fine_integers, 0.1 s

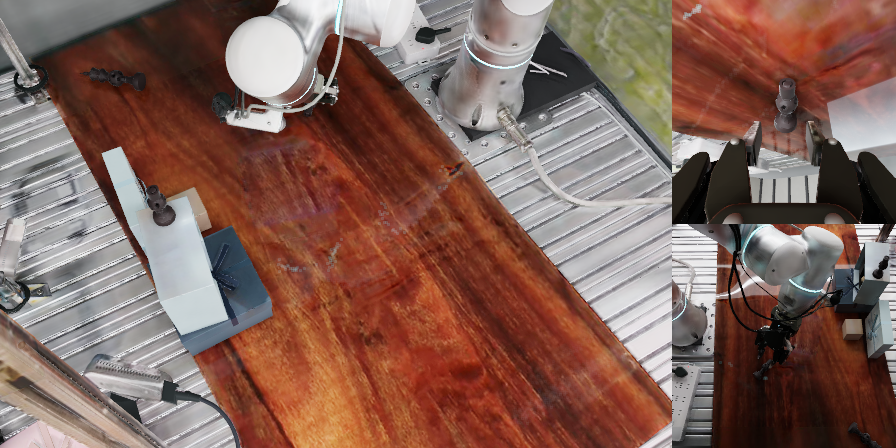R 301 -138 60, -35 -43 -83, 78 -63 -1, 42. Camera 637 550 1007, -23 -39 -89, -88 47 2
30083,-13817,5978,25227,12032,-7647,4190

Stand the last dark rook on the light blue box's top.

28946,-14587,3267,25281,12006,-7862,4157
